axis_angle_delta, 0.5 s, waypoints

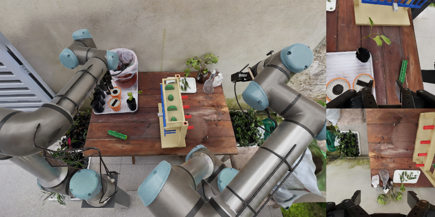R 376 -366 428, 49 1 -87, 0 100 1, 88. L 476 270 230, -27 -21 -94, -96 7 26, 45. Camera -134 -17 1036, 52 0 -85, 0 -100 0

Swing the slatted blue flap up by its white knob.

left position: -7.0 -4.0 -1.0; rotation: 0.15 0.67 0.73 60.0; gripper: 4.5
